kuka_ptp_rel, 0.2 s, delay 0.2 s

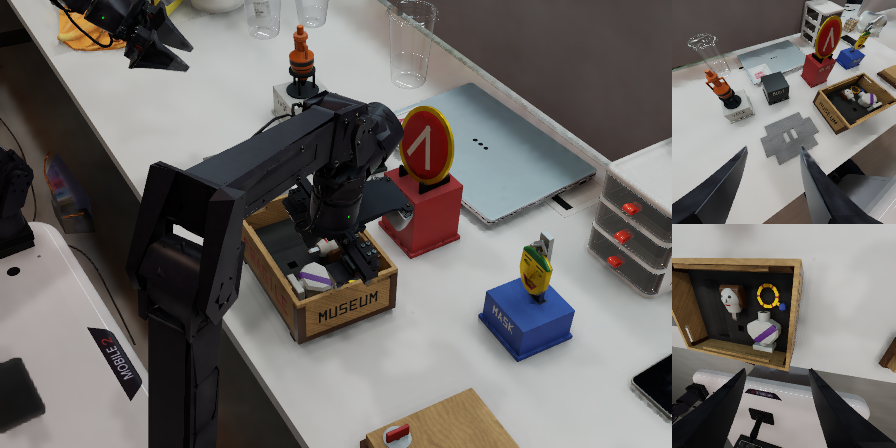R joints 25 99 88 -70 -10 29, 300 -121 142, 3 22 -97, -4 -97 -23, 68. L joints 19 63 58 -43 38 34, 313 298 227, 68 -39 -62, -50 -87 0, 59. Camera -118 -784 890, 41 63 -66, 84 -55 0

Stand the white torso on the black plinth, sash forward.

R: PTP_REL {A1 2.35, A2 6.74, A3 7.05, A4 -2.93, A5 1.94, A6 2.39}
R: GRIP(68.2)
L: PTP_REL {A1 0.66, A2 -6.64, A3 -5.12, A4 0.08, A5 1.35, A6 -0.50}
L: GRIP(59.6)
